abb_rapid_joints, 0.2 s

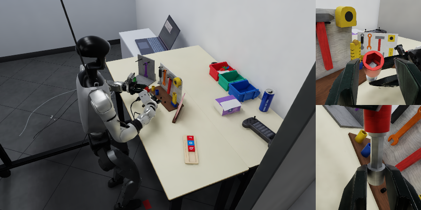R joints -23 -16 22 3 -15 -11 35, 309 39 77, 46 87 -17, 76 -28 59, 19. L joints 2 43 -25 -26 -37 -9 -4, 276 69 124, 77 -63 9, -63 -77 5, 40. Camera -80 -961 913, 30 71 -64, 92 -39 0
T_ROB_R: MoveAbsJ [-22.7,-16.0,21.9,3.0,-15.1,-10.7,35.5], vmax, fine, tool0;
T_ROB_R: g_MoveTo 18.6;
T_ROB_L: MoveAbsJ [1.9,43.0,-24.6,-26.0,-36.6,-9.2,-4.5], vmax, fine, tool0;
T_ROB_L: g_MoveTo 39.7;

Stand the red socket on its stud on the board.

T_ROB_R: MoveAbsJ [-22.7,-16.0,21.9,3.0,-15.1,-10.7,35.6], vmax, fine, tool0;
T_ROB_R: g_MoveTo 0.0;
T_ROB_L: MoveAbsJ [-0.2,42.0,-25.3,-25.2,-37.0,-7.5,-3.5], vmax, fine, tool0;
T_ROB_L: g_MoveTo 0.0;
